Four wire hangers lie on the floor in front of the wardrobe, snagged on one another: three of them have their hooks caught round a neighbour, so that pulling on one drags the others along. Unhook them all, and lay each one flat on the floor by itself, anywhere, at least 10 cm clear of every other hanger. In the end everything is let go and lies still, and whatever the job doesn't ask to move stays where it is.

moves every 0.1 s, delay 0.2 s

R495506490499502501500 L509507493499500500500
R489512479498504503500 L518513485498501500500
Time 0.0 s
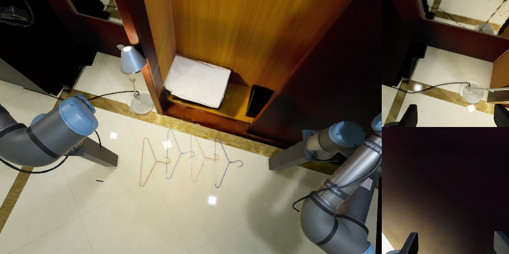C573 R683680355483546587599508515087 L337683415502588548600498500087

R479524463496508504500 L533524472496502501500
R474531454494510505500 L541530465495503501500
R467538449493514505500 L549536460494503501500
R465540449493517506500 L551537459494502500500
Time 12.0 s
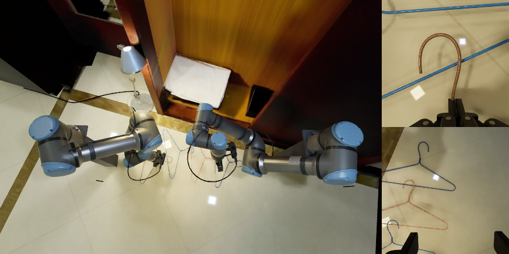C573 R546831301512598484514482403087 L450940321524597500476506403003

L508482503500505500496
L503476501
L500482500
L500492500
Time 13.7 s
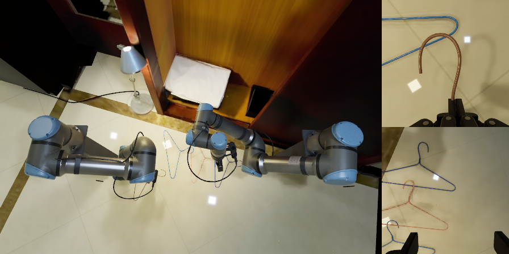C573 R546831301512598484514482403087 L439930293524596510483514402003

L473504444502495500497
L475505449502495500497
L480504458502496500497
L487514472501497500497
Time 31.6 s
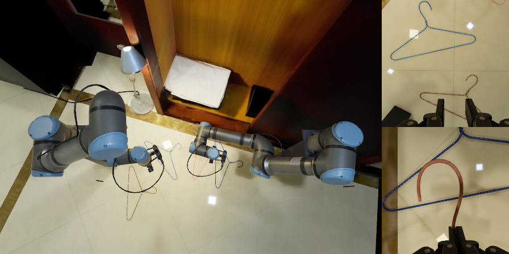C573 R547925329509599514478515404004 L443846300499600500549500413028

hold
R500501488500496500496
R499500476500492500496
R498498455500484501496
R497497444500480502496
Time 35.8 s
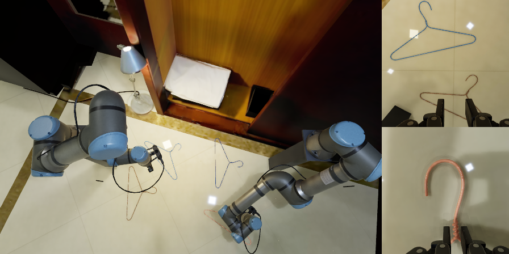C573 R589946225482598512576521438023 L443846300499600500549500413028

R501461503500500500540
R499459506500501499531
R497461509500502499518
R494461514499504498505
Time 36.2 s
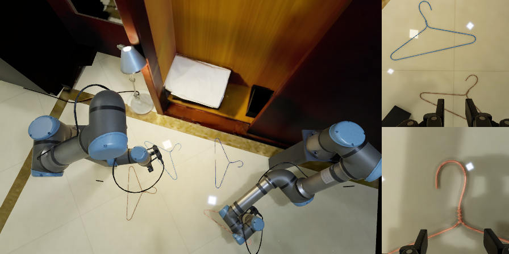C573 R588933225482598511576521438075 L443846300499600500549500413028

R493460516498505498500
R490452521497507496500
R488444524497508496500
R485438528497509495500
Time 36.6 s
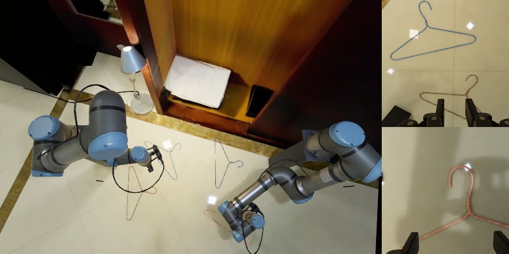C573 R586919229484598511573519435086 L443846300499600500549500413028

R486438528497508496500
R486438528496508496500
R485436526496509496500
R484436526496509496500
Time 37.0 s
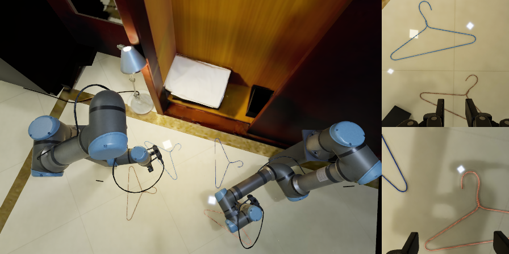C573 R581895240491599507566511426086 L443846300499600500549500413028

R483436526497509496500
R485441525497508496500
R486446523497508496500
R490460516497505498500
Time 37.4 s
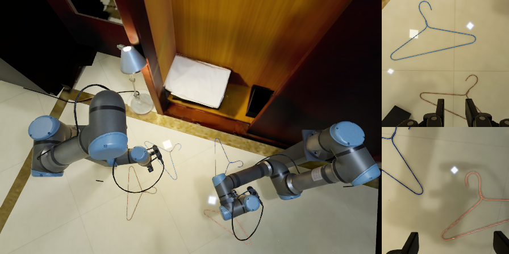C573 R576871250497600503558504418086 L443846300499600500549500413028

R492471512498504499500
R496487506
R498495503
hold
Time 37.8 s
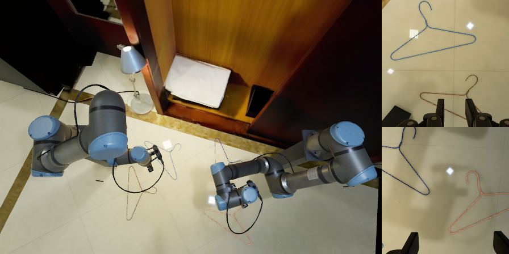C573 R573857255500600500552500415086 L443846300499600500549500413028

hold
hold
hold
hold
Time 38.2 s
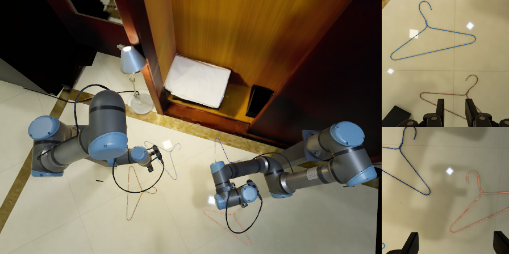C573 R573857256500600500552500414086 L443846300499600500549500413028

hold
hold
hold
hold
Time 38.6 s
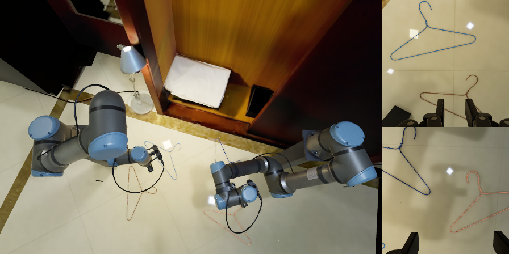C573 R573857256500600500552500414086 L443846300499600500549500413028

hold
hold
hold
hold
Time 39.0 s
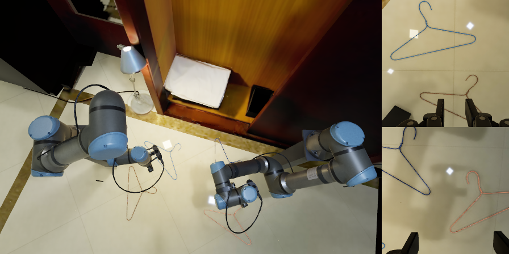C573 R573857256500600500552500414086 L443846300499600500549500413028

done
